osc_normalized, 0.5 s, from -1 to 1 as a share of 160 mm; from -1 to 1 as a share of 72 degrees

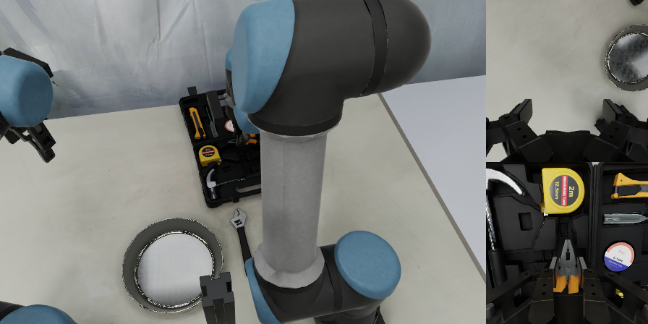R 490 -163 72, 8 1 -100, 100 3 8, 24. L 328 272 336, -3 1 -100, -68 -73 1, 85. Camera -200 -3 883, 59 -15 -80, -23 -97 1

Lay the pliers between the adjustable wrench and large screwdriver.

[-0.840, -0.089, 0.023, 0.003, 0.011, -0.561, 1.00, 0.000, 0.000, 0.000, 0.000, 0.000, 0.000, -1.00]
